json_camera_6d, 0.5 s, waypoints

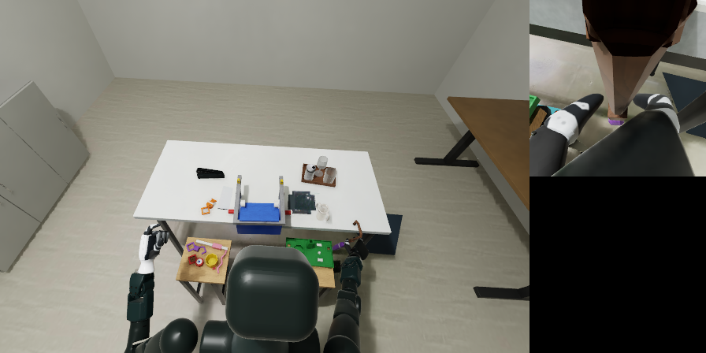R 475 343 1319, -14 -26 95, 98 -15 10, 29, tips 8 72 188, 24 121 186, 7 87 132, -14 98 127, -34 112 121. L -366 196 842, 63 -62 -47, -39 -77 51, 47, tips 9 94 187, -1 144 196, 15 94 146, 37 102 140, 57 114 132. Camera 1134, 2 -62 -78
{"right": {"position": [0.475, 0.343, 1.319], "rotation": [-0.117, -0.953, -0.279, 0.983, -0.150, 0.103], "gripper": 0.029, "thumb": [0.008, 0.072, 0.188], "index": [0.024, 0.121, 0.186], "middle": [0.007, 0.087, 0.132], "ring": [-0.014, 0.098, 0.127], "little": [-0.034, 0.112, 0.121]}, "left": {"position": [-0.366, 0.196, 0.842], "rotation": [0.677, 0.135, 0.723, -0.386, -0.772, 0.506], "gripper": 0.047, "thumb": [0.009, 0.094, 0.187], "index": [-0.001, 0.144, 0.196], "middle": [0.015, 0.094, 0.146], "ring": [0.037, 0.102, 0.140], "little": [0.057, 0.114, 0.132]}}

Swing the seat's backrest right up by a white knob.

{"right": {"position": [0.484, 0.344, 1.258], "rotation": [-0.115, -0.956, -0.271, 0.984, -0.147, 0.102], "gripper": 0.036, "thumb": [0.008, 0.073, 0.188], "index": [0.024, 0.120, 0.186], "middle": [0.007, 0.087, 0.132], "ring": [-0.014, 0.098, 0.127], "little": [-0.034, 0.112, 0.121]}, "left": {"position": [-0.366, 0.196, 0.842], "rotation": [0.677, 0.135, 0.723, -0.385, -0.772, 0.505], "gripper": 0.051, "thumb": [0.009, 0.094, 0.187], "index": [-0.001, 0.144, 0.196], "middle": [0.015, 0.094, 0.146], "ring": [0.037, 0.102, 0.140], "little": [0.057, 0.114, 0.132]}}
